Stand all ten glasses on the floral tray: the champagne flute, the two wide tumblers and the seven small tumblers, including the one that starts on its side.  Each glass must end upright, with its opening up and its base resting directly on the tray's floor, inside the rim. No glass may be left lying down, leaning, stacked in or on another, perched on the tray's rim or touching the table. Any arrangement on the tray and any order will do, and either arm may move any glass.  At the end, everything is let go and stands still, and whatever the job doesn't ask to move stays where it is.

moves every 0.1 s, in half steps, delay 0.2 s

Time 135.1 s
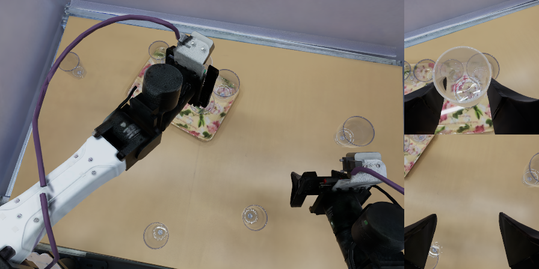C576 R556638265498552586600501503083 L498634323549534580585500448054

L494532503
L496530499
L499522496
L501512496
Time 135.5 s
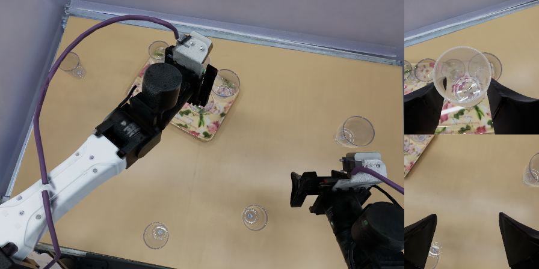C576 R556638265498552586600501503083 L497636324548535581586500449054

L504502497
hold
hold
hold
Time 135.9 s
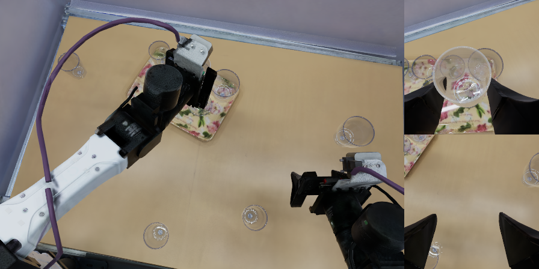C576 R556638265498552586600501503083 L497639324548537580585500448054

L500498500500500500530
L500498500500500500530
L500498498500500500527
L499504496
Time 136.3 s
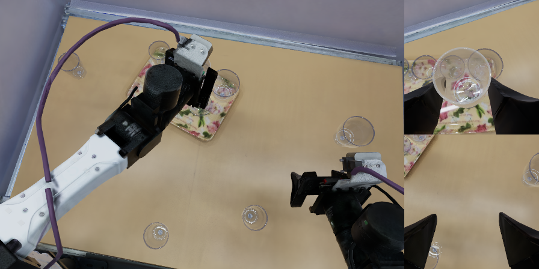C576 R556638265498552586600501503083 L497638324548536580585500448068

L497506496
L497506496
L497506496
L486502480
L477498462
L461488440
L450462426
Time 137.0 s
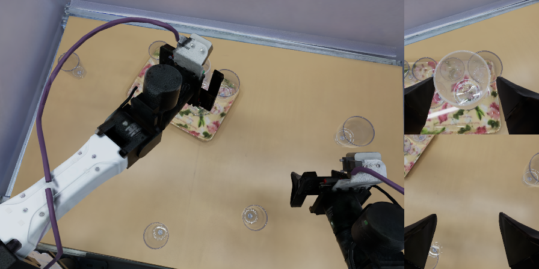C576 R556638265498552586600501503083 L497639323548536580585500448082

L460440436505498495500
L447442453505494495500
L432462472502490498500
L421490482494488503500
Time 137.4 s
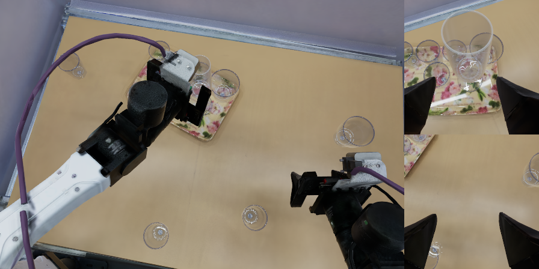C576 R556638265498552586600501503083 L490637315549537579585500448082

L413506500492486503500
L408512517492486503500
L405520525492488503500
L430516517494492501500
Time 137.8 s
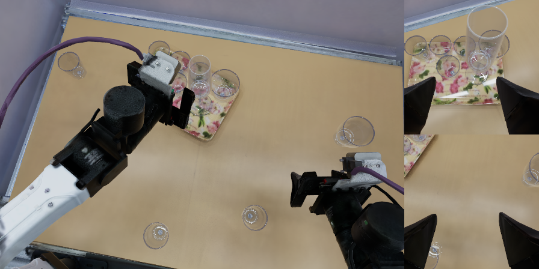C576 R556638265498552586600501503083 L483634312546537581587500451082

L434514516494494501500
L436512516496496501500
L425512522496494501500
L434510516
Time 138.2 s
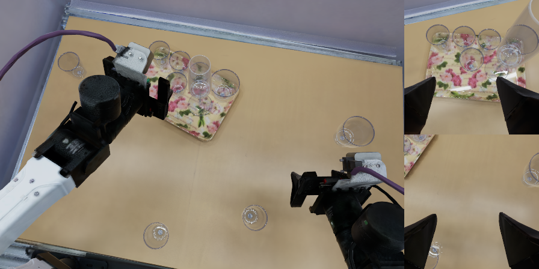C576 R556638265498552586600501503083 L469638318538541583591499458082

L435508520498494500500
L438512519496496501500
L430514527496496503500
L441516523
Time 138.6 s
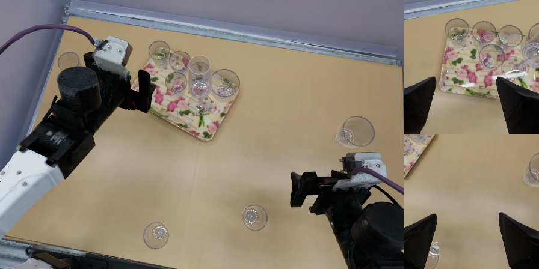C576 R556638265498552586600501503083 L458641323534543584593499463082

L440524525494496503500
L442532527492496503500
L431538535492494501500
L443532531494496501500
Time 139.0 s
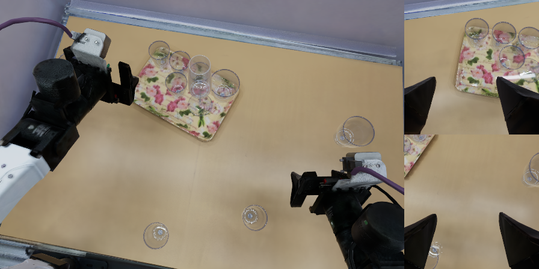C576 R556638265498552586600501503083 L448641326530543585594499467082

L443524535496496501500
L446516538498496502500
L435516546498496502500
L446508540
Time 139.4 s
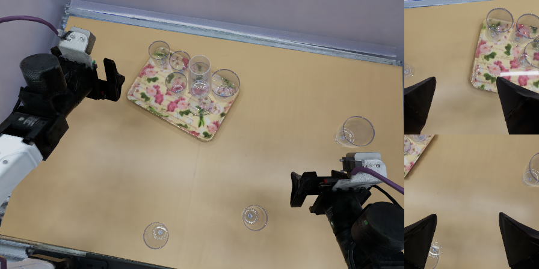C576 R556638265498552586600501503083 L436648330526548584596498471082

L442508541498494500500
L444510541498496500500
L433514547498494500500
L443516535
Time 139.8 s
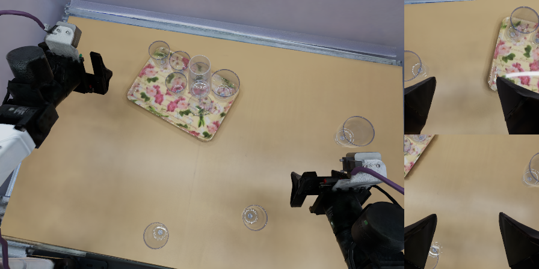C576 R556638265498552586600501503083 L427651336522550584597499475082

L439522534494494501500
L442518537494496501500
L437516544496496503500
L443518533496496501500
